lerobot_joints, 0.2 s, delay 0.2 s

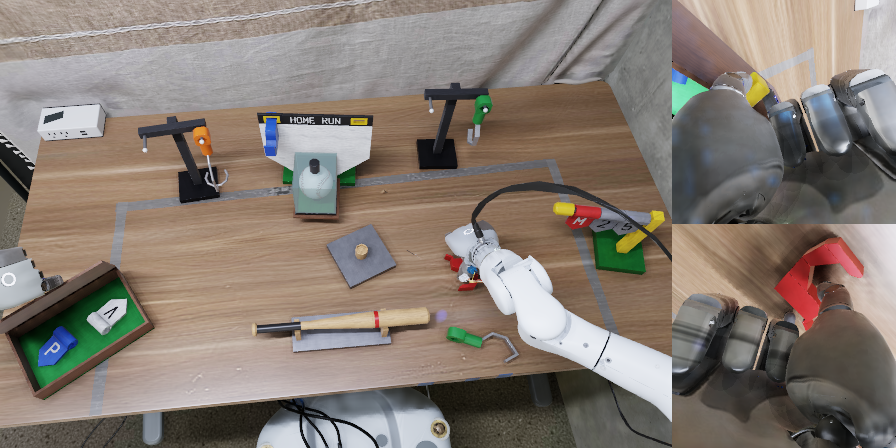R joints -34 -62 -54 -117 -46 -35 41, 525 -253 20, -1 -26 -97, -100 8 -1, 38, tips -52 -136 240, -48 -183 240, -21 -138 141, 0 -139 138, 20 -145 131. L joints 36 75 6 -71 122 -64 54, 506 552 179, 44 32 -84, 59 -81 1, 17, tips -49 148 233, -48 174 234, -21 140 139, 0 142 135, 20 148 127. Camera 115 69 1030, 47 -6 -88, -13 -99 0
{"right_j1.pos": -33.6, "right_j2.pos": -62.1, "right_j3.pos": -53.6, "right_j4.pos": -117.4, "right_j5.pos": -46.1, "right_j6.pos": -35.3, "right_j7.pos": 40.8, "right_grip.pos": 40, "right_thumb_x.pos": -51.6, "right_thumb_y.pos": -136.1, "right_thumb_z.pos": 240.2, "right_index_x.pos": -48.0, "right_index_y.pos": -183.0, "right_index_z.pos": 240.2, "right_middle_x.pos": -20.6, "right_middle_y.pos": -137.7, "right_middle_z.pos": 140.9, "right_ring_x.pos": 0.3, "right_ring_y.pos": -139.1, "right_ring_z.pos": 137.9, "right_little_x.pos": 20.0, "right_little_y.pos": -145.0, "right_little_z.pos": 130.7, "left_j1.pos": 36.4, "left_j2.pos": 75.0, "left_j3.pos": 5.7, "left_j4.pos": -71.0, "left_j5.pos": 121.6, "left_j6.pos": -64.0, "left_j7.pos": 54.4, "left_grip.pos": 18, "left_thumb_x.pos": -48.9, "left_thumb_y.pos": 148.3, "left_thumb_z.pos": 232.6, "left_index_x.pos": -48.3, "left_index_y.pos": 173.9, "left_index_z.pos": 233.6, "left_middle_x.pos": -20.6, "left_middle_y.pos": 139.9, "left_middle_z.pos": 139.4, "left_ring_x.pos": 0.2, "left_ring_y.pos": 141.7, "left_ring_z.pos": 135.5, "left_little_x.pos": 19.5, "left_little_y.pos": 147.8, "left_little_z.pos": 127.1}

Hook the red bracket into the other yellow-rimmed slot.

{"right_j1.pos": -33.9, "right_j2.pos": -62.0, "right_j3.pos": -53.7, "right_j4.pos": -116.9, "right_j5.pos": -45.9, "right_j6.pos": -35.2, "right_j7.pos": 40.1, "right_grip.pos": 0, "right_thumb_x.pos": -47.4, "right_thumb_y.pos": -144.5, "right_thumb_z.pos": 237.9, "right_index_x.pos": -45.2, "right_index_y.pos": -174.0, "right_index_z.pos": 238.0, "right_middle_x.pos": -20.6, "right_middle_y.pos": -137.7, "right_middle_z.pos": 140.9, "right_ring_x.pos": 0.3, "right_ring_y.pos": -139.1, "right_ring_z.pos": 137.9, "right_little_x.pos": 20.0, "right_little_y.pos": -145.0, "right_little_z.pos": 130.7, "left_j1.pos": 27.3, "left_j2.pos": 73.9, "left_j3.pos": 13.1, "left_j4.pos": -67.2, "left_j5.pos": 126.1, "left_j6.pos": -65.7, "left_j7.pos": 58.0, "left_grip.pos": 0, "left_thumb_x.pos": -49.0, "left_thumb_y.pos": 148.1, "left_thumb_z.pos": 232.8, "left_index_x.pos": -48.1, "left_index_y.pos": 173.5, "left_index_z.pos": 233.5, "left_middle_x.pos": -20.6, "left_middle_y.pos": 140.0, "left_middle_z.pos": 139.4, "left_ring_x.pos": 0.2, "left_ring_y.pos": 141.7, "left_ring_z.pos": 135.5, "left_little_x.pos": 19.5, "left_little_y.pos": 147.8, "left_little_z.pos": 127.1}
